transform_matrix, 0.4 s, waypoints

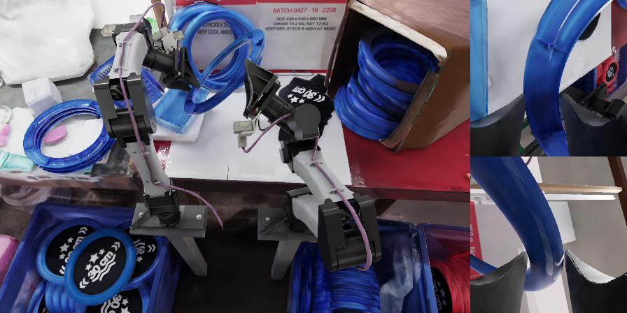R 242 -33 382, 43 82 38, -45 -18 88, 40. L 354 138 221, 30 -66 -68, -21 -75 63, 39. Camera -313 -55 872, 53 6 -84, 5 -100 -4
right matrix: -0.787 -0.446 0.426 0.242 0.544 -0.178 0.820 -0.033 -0.289 0.877 0.383 0.382; gripper: 0.040
left matrix: 0.930 -0.209 0.301 0.354 0.047 -0.746 -0.664 0.138 0.363 0.632 -0.684 0.221; gripper: 0.039

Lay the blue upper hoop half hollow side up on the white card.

right matrix: -0.783 -0.450 0.429 0.239 0.550 -0.179 0.816 -0.045 -0.291 0.875 0.388 0.380; gripper: 0.070
left matrix: 0.929 -0.209 0.305 0.354 0.047 -0.752 -0.657 0.140 0.367 0.625 -0.689 0.221; gripper: 0.000
